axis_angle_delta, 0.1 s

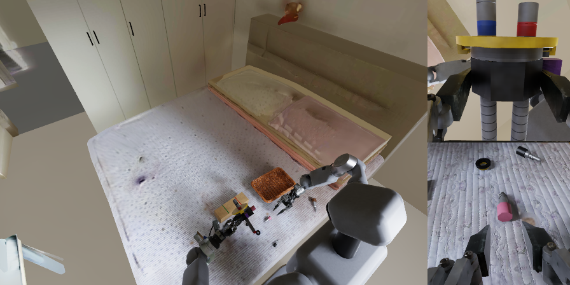R 368 -242 50, 4 79 -61, 100 -4 1, 36. L 359 121 463, 2 -92 39, -53 32 79, 64. Camera 41 520 1495, 56 -40 -73, -58 -81 0

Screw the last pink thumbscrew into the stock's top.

right position: 0.1 0.3 -0.5; rotation: -0.06 -0.08 -1.00 0.5; gripper: 3.7
left position: 0.0 0.0 0.0; rotation: 0.37 0.19 0.91 0.1; gripper: 4.5
